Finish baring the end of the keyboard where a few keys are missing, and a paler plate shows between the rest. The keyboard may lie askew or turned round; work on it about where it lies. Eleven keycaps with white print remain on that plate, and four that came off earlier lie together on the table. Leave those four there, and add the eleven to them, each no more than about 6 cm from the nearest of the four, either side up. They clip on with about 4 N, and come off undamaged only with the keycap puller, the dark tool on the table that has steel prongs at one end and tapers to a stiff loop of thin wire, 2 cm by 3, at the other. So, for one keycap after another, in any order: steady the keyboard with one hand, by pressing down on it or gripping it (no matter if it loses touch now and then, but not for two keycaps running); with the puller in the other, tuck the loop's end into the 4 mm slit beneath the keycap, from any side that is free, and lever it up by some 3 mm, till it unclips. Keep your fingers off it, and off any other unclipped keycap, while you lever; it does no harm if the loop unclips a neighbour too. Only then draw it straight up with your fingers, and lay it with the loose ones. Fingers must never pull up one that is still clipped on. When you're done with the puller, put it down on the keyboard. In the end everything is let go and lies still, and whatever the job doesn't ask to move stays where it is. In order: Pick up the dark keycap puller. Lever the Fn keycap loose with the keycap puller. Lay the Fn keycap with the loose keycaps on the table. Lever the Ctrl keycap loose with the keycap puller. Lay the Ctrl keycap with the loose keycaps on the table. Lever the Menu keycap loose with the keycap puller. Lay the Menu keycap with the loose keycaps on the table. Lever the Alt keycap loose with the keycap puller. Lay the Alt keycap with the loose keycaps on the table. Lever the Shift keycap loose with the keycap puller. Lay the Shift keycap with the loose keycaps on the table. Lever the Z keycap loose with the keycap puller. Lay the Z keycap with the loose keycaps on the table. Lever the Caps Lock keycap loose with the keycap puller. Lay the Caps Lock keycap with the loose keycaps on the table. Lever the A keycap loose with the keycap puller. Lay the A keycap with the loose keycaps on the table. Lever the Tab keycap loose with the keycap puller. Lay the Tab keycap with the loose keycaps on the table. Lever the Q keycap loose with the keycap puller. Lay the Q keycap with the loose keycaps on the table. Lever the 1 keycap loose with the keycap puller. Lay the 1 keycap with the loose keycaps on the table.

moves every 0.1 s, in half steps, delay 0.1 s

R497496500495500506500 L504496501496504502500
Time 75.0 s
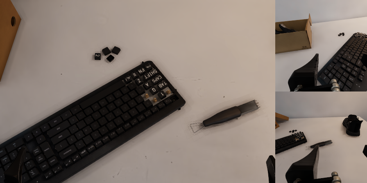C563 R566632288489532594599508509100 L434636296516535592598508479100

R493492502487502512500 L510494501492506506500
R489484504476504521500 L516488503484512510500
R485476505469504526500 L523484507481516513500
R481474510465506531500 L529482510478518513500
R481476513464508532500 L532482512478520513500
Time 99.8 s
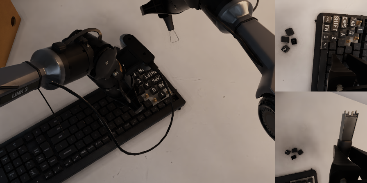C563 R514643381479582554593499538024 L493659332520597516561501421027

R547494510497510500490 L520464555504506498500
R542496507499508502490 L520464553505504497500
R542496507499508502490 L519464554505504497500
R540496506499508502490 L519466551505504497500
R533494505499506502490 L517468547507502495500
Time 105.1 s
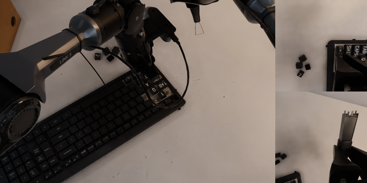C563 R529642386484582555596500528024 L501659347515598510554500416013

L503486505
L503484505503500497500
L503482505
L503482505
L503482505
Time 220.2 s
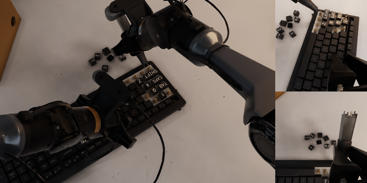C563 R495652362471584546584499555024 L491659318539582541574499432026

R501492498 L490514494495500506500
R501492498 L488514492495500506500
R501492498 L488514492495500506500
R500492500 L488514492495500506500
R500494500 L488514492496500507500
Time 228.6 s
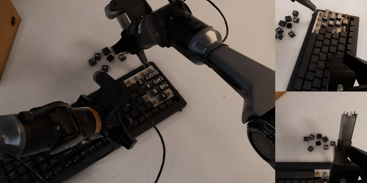C563 R495652363471584546584499554024 L491659317539582541573499432026

L487514494496500507500
R501502498 L487514494496500507500
R503504497 L487514494496500507500
R502504494 L487514494496500507500
R502504494 L487514494496500507500
R502502494 L487514494496500507500
R503500497 L487514494496500507500
R503500497 L487514494496500507500
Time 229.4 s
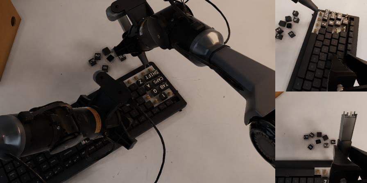C563 R495652362471584546584499554024 L491659317539582541573499432026

R501500496 L487514494496500507500
R501498496 L487514494496500507500
R503498497 L487514494496500507500
R503496497 L487514494496500507500
R501494496 L487514494496500507500
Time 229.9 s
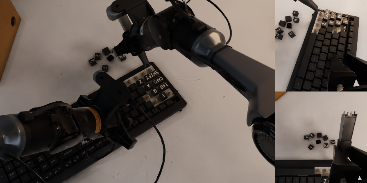C563 R495651362471583547584499554024 L491659317539582541573499432026

R501494496 L487514494496500507500
R501492496 L487514494496500507500
R503492497 L487514494496500507500
R503490497 L487514494496500507500
R501492498 L487514494496500507500
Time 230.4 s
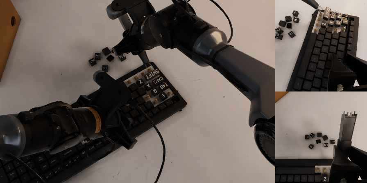C563 R496650361471583547584499554024 L491659317539582541573499432026

R500496497500500500490 L487514494496500507500
L487514494496500507500
L487514494496500507500
L487514494496500507500
R503502497 L487514494496500507500
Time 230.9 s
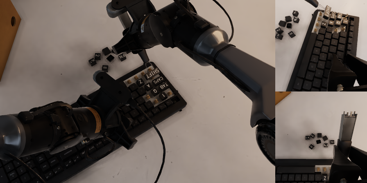C563 R496648361471583547584499554024 L491659317539582541573499432026

R503502497 L487514494496500507500
R501502498 L487514494496500507500
L487514494496500507500
L487514494496500507500
L487514494496500507500
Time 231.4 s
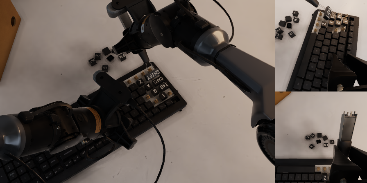C563 R496648361471583547584499554024 L491659317539582541573499432026

L487514494496500507500
L487514494496500507500
L487514494496500507500
L487514494496500507500
R503504500 L487514494496500507500
R503504497 L487514494496500507500
R503504497 L487514494496500507500
R504504495 L487514494496500507500
R504502495 L487514494496500507500
R504502495 L487514494496500507500
R502504494 L487514494496500507500
R502504494 L487514494496500507500
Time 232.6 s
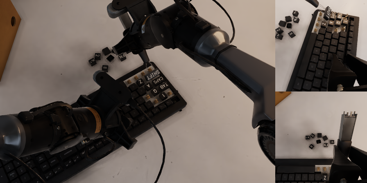C563 R496648361470583548584499554024 L491659317539582541573499432026

R501504496 L487514494496500507500
R503504497 L487514494496500507500
R503506497 L487514494495500506500
R503504497 L487514494496500507500
R501504498 L487514494496500507500
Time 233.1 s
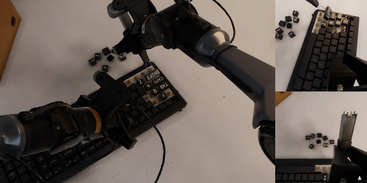C563 R496648361470583548584499554024 L491659317539582541573499432026

L487514494496498507500
L487514494496500507500
L487514494495500506500
L487514494495500506500
L487514494496500507500
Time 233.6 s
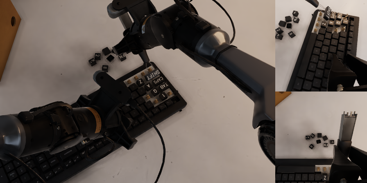C563 R496648361470583548584499554024 L491659317539582541573499432026

L487514494496500507500
L487514494496498507500
L487514494496498507500
L487514494496498507500
L487514494495500506500
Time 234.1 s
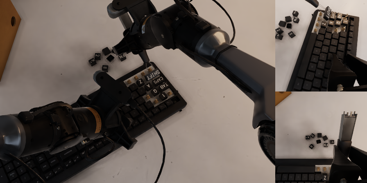C563 R496648361470583548584499554024 L491659317539582541573499432026

L486514495495500506500
L486514495496500507500
L487514494496500507500
L486514495496498507500
L486514495496498507500
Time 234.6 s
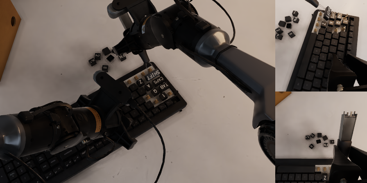C563 R496648361470583548584499554024 L491659317539582541573499432026

L486514495495498506500
L486514495495498506500
L486514495496500507500
L486514495496500507500
L486514495496498507500
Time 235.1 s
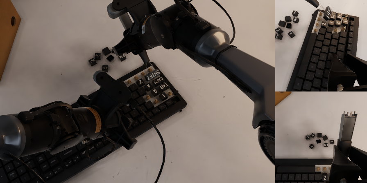C563 R496648361470583548584499554024 L491659317539582541573499432026

L486514495496498507500
R501500498 L486514495495498506500
R501500496 L486514495495498506500
R501500496 L486514495496500507500
R502500494 L486514495496500507500
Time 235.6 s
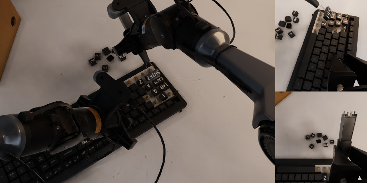C563 R496648361470583548584499554024 L491659317539582541573499432026

R504500495 L486514495496498507500
R504500495 L486514495496498507500
R504500495 L486514495495498506500
R504498495 L486514495495498506500
R503498497 L486514495496500507500
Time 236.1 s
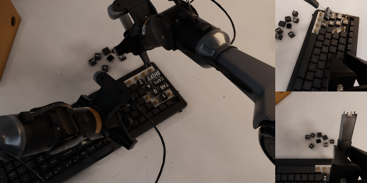C563 R496649361470583548584499554024 L491659317539582541573499432026

L486514495496498507500
L484514497496498507500
L484514497495498506500
L486514495495498506500
L486514495496498507500
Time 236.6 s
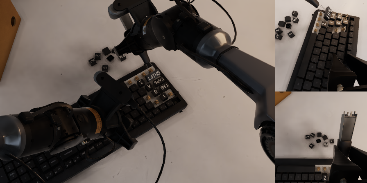C563 R496648360470583548584499554024 L491659317539582541573499431026

L484514497496498507500
L484514497496498507500
L484514497496498507500
L484514497495498506500
L484514497495498506500
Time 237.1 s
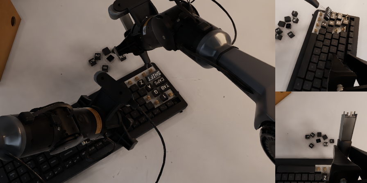C563 R496648360470583548584499554024 L491659317539582541573499431026

R499500502 L484514497496498507500
R497498503 L484514497496498507500
R497496503 L484514497496498507500
R496494505 L484514497496498507500
R496494505 L484514497496498507500
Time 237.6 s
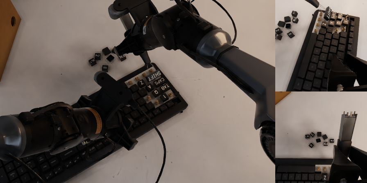C563 R497648360471583547584499554024 L491659317539582541573499431026

R497492503 L484514497496498507500
R499494504 L484514497495498506500
R499496504 L484514497495498506500
R499496504 L484514497496498507500
R496496505 L484514497496498507500
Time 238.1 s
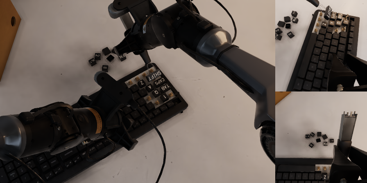C563 R497648360471583547584499554024 L492659317540582541573499431026

R496496505 L484514497496498507500
R496496505 L483514498496498507500
R498498506 L483514498496498507500
R498496506 L484514497496498507500
R497498503 L484514497495498506500
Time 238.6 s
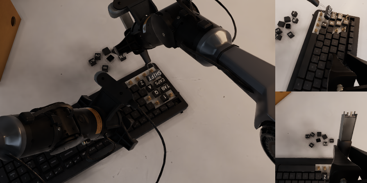C563 R497647360471583547584499554024 L492659317540582541573499431026

R496498505 L483514498495498506500
R497498503 L484514497496498507500
R499498504 L484514497496498507500
R499498504 L484514497496498507500
L484514497496498507500
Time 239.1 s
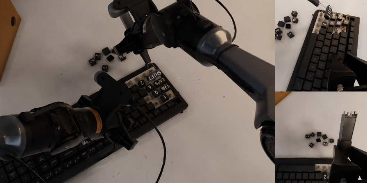C563 R497647360471583547584499554024 L492659317540582541573499431026

L483514495496498507500
L483514495496498507500
L483514495495498506500
L484514497495498506500
L484514497496498507500
